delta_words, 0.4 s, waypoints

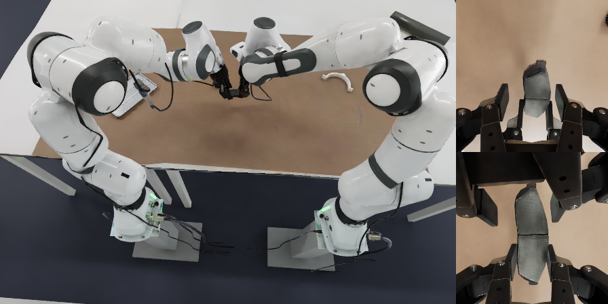R 61 882 736, -17 99 1, 2 -1 100, 36. L 14 874 729, 36 93 2, -5 -1 100, 57. Camera 969, 1 89 45, 100 -1 0

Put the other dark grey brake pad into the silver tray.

R left 1 up 1 near 1 tipnear 1 close 36 L right 5 down 4 away 4 cw 1 tipright 1 open 1
